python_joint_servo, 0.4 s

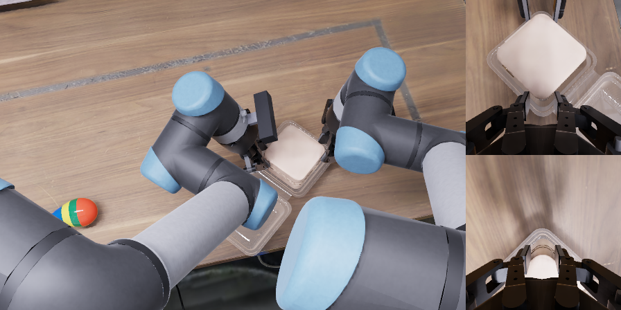R joints -209 -83 126 -130 -81 69, 456 -304 71, 3 16 -99, -99 14 0, 32. L joints -227 -63 108 -151 -109 48, 473 -174 65, -6 -41 -91, -99 13 0, 32. Camera 7 -4 1138, 41 -10 -91, -23 -97 0
right.servo_j([-3.647, -1.449, 2.197, -2.261, -1.415, 1.203])
right.gripper.move(0.032)
left.servo_j([-3.957, -1.091, 1.880, -2.635, -1.897, 0.834])
left.gripper.move(0.032)

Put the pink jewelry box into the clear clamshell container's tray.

right.servo_j([-3.647, -1.441, 2.203, -2.268, -1.407, 1.200])
left.servo_j([-3.957, -1.086, 1.883, -2.648, -1.903, 0.838])
